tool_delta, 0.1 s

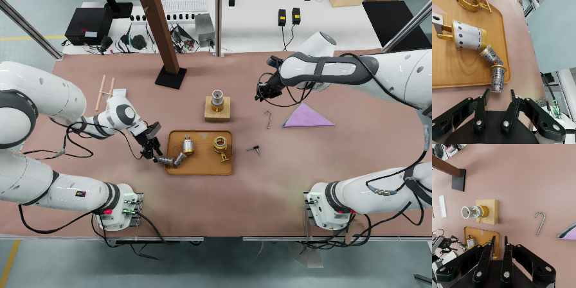R 206 711 504, -40 92 -1, 91 40 2, 23. L -324 882 253, 36 72 -59, -12 -59 -80, 54. Camera 935, -1 94 35, 100 1 0

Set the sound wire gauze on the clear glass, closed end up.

R500500500500500500499 L502492509499500501501
